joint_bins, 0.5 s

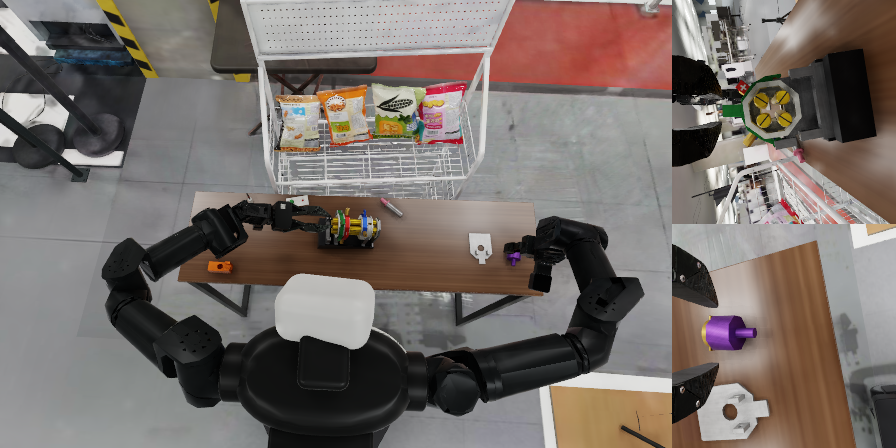R joints 73 -106 -49 -72 71 -50 5, 396 -575 74, 18 -2 -98, 16 99 0, 58. L joints -58 56 -84 -96 -134 12 37, 436 31 180, 9 -93 -36, 98 2 19, 23. Camera 4 -26 1327, 35 2 -94, 5 -100 -1

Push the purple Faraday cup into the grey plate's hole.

142 118 131 139 125 141 120 151 128 128 128 128 128 128 128 60
